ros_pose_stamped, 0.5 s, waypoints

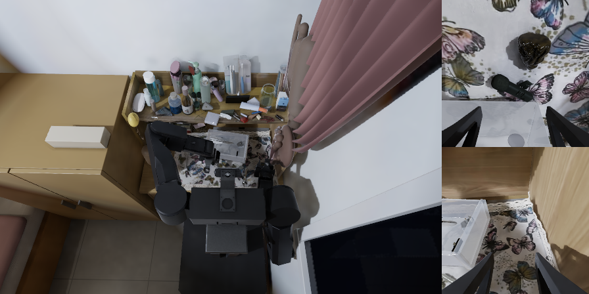R 318 -213 143, 93 -9 -36, -10 -100 0, 43. L 372 92 52, 18 -1 -98, 11 99 1, 69. Camera -193 27 1303, 46 0 -89, 2 -100 1
right_pose: {position: {x: 0.3183, y: -0.2128, z: 0.1433}, orientation: {x: 0.824, y: -0.039, z: 0.565, w: 0.029}}
right_gripper: {position: 0.0434}
left_pose: {position: {x: 0.3718, y: 0.0921, z: 0.0525}, orientation: {x: 0.055, y: 0.994, z: 0.001, w: 0.090}}
left_gripper: {position: 0.0688}

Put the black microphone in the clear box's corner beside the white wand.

right_pose: {position: {x: 0.3186, y: -0.2122, z: 0.1437}, orientation: {x: 0.825, y: -0.037, z: 0.563, w: 0.028}}
right_gripper: {position: 0.0442}
left_pose: {position: {x: 0.3666, y: 0.0920, z: 0.0308}, orientation: {x: 0.055, y: 0.995, z: 0.002, w: 0.080}}
left_gripper: {position: 0.0701}
